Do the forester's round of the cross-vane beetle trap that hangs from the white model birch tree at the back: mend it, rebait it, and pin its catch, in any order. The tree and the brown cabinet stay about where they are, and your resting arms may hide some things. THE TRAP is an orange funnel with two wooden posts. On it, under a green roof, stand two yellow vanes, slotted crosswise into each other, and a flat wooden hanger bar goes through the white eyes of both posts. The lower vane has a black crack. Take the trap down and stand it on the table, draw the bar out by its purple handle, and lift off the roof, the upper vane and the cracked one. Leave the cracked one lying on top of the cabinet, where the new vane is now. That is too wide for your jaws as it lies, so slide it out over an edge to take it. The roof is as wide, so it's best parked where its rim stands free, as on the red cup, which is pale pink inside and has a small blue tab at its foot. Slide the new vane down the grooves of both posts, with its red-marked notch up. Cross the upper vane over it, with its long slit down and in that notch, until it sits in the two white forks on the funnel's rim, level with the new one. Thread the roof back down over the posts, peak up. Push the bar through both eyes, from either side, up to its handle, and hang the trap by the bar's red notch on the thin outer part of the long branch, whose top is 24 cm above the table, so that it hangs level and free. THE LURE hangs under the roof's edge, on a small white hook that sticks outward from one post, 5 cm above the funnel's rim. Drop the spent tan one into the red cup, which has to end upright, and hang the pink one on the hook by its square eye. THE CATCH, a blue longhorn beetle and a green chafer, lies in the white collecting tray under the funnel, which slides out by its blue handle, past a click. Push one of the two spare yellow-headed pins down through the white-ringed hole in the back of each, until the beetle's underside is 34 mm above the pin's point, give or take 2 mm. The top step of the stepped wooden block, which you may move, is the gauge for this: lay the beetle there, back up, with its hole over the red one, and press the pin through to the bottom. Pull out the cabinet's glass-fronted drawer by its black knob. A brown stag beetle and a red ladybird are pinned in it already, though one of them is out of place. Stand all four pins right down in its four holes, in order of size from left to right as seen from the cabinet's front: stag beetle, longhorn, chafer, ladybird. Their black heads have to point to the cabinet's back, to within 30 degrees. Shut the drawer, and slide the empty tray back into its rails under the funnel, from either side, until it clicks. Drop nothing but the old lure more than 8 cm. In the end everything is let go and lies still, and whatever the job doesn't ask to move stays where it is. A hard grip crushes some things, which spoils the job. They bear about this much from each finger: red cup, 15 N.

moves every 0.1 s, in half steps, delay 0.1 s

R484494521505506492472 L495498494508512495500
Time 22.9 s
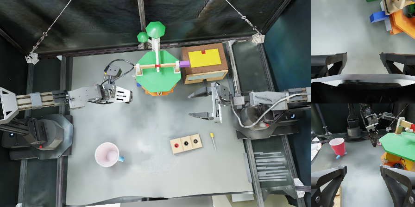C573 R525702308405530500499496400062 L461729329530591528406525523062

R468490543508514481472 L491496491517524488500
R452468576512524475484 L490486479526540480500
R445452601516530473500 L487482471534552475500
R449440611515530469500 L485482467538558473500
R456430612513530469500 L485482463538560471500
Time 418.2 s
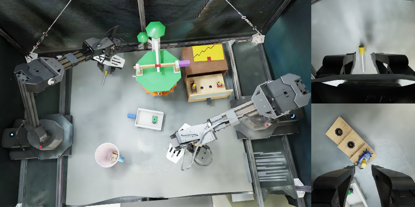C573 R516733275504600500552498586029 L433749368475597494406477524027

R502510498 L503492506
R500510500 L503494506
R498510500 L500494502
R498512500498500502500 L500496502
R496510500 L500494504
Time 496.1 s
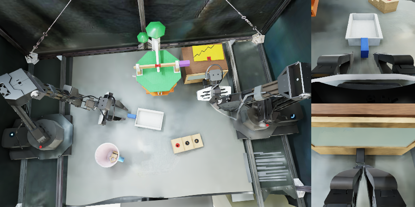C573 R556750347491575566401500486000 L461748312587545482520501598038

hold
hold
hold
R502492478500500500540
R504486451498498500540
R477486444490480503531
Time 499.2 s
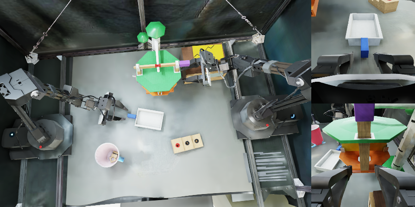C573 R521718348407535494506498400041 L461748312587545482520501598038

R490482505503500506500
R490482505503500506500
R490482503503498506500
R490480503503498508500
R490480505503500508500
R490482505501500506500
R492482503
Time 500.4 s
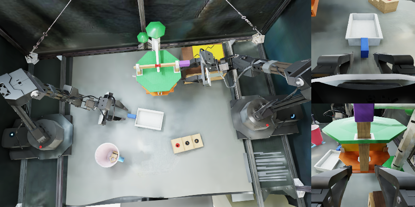C573 R521718349407535494506499400041 L461748312587545482520501598038

R492482503501498506500
R492482501501498506500
R492482501501498506500
R490480505501500506500
R490480505501500506500
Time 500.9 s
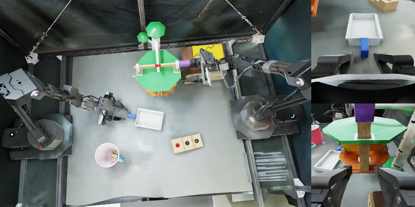C573 R521718348407535494506498400041 L461748312587545482520501598038

R493480507503500508500
R491480507503500508500
R490482505503500506500
R492482505503500506500
R492482505503500506500
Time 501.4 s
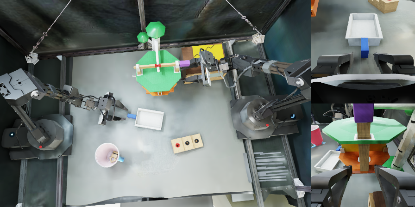C573 R521718348407535494506498400041 L461748312587545482520501598038

R492482503503500506500 L506502497
R492482503503500506500 L510502497
R492482505503500506500 L512504495
R490480503503498508500 L514504497
R490480503503498508500 L518502498
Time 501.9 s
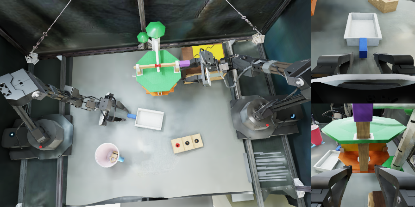C573 R521718349407535494506498400041 L462748311587546482519502598038

R492480503503500508500 L518502500
R492480505503500506500 L520502500
R492482505501500506500 L520504502
R492482503501500506500 L518504500
R492482503501500506500 L518504500
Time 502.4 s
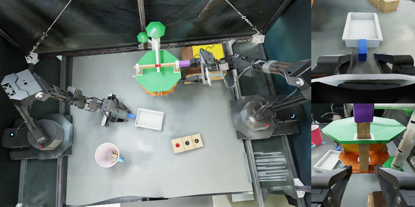C573 R521718349407535494506499400041 L465750310587546482519503598038

R492482503501500506500 L520504502
R492482503503500506500 L520504502
R492482503503500506500 L514500501
R492482503503498506500 L510498501
R492480503503500508500 L508496503
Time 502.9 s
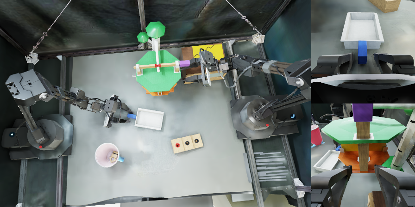C573 R521718349407535494506499400041 L467751309587546482519503598038

R492482503501498508500 L506498503
R492480503501500506500 L506498503
R492482505501500506500 L508498503
R492482505503500506500 L508496503
R492482503503500506500 L506496503
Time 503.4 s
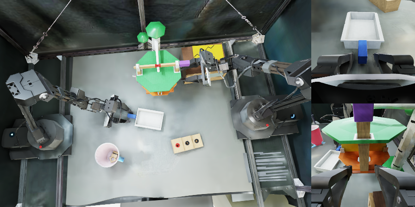C573 R521718349407535494506498400041 L467751309587546482519503598038

R492482505503500506500 L506496503
R492480503503500506500 L506496501
R492480503503498508500 L506496503
R492480505503500508500 L506496501
R492480503501500506500 L506496501
R492482505501500506500 L506496501
R492482503503500506500 L506496501
R492482503503500506500 L506496501
R492480503503500506500 L506496503
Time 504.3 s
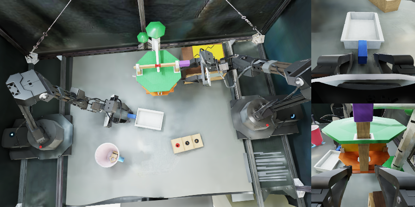C573 R521718349407535494506498400041 L467751309587546482519502598038

R492480503503498508500 L506496503
R492480503503498508500 L502498502
R492480503503500508500
R492480505503500506500
R492482505
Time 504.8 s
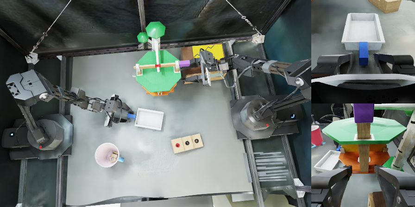C573 R521718348406535494506499400041 L467751310587546482519502598038

R492482503503500506500
R492482503503500506500
R492482505503500506500
R492482501501498506500
R492480503501500506500
R492480503503500506500
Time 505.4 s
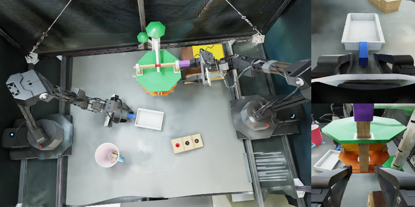C573 R521718348407535494506498400041 L467751310587546482520502598038

R492480505503500508500
R490480503503498508500 L500500502500500500462
R492480503503500508500 L500500500500500500462
R492480503503500506500 L500500500500500500476
R492480503501500506500 L500500500500500500485
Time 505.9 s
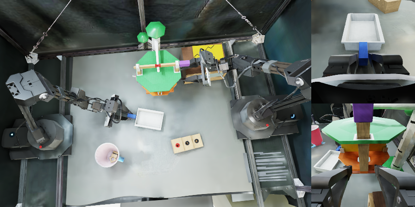C573 R521718349406535494506499400041 L467751310587546482520502598016

R492482503501500506500 L500500500500500500485
R492480503503498506500 L500500500500500500485
R492480503503498506500
R492480503503498506500
R490478505503500508500
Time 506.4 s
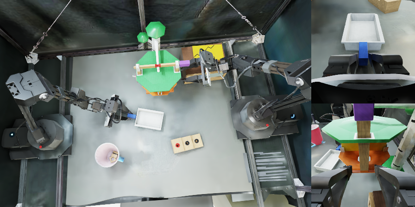C573 R521718348407536494506498400041 L467751310587546482520502598016

R490480505503500508500
R490478505501500508500
R492480503501500506500
R492480503503500506500 L500478500
R490480503503498508500 L500458500
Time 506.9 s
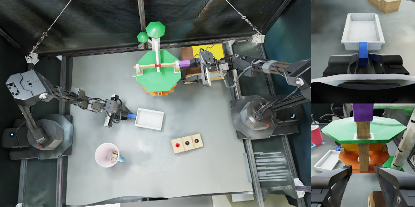C573 R521718349407535494506498400041 L467750310587546482520501598016

R492480503503498508500 L474452504498494498490
R492480503503500508500 L446460505496486498490
R492482505503500506500 L423476511494478501490
R492482505501500506500 L415486515494472501490
R492482505503500506500 L411494512494472501490
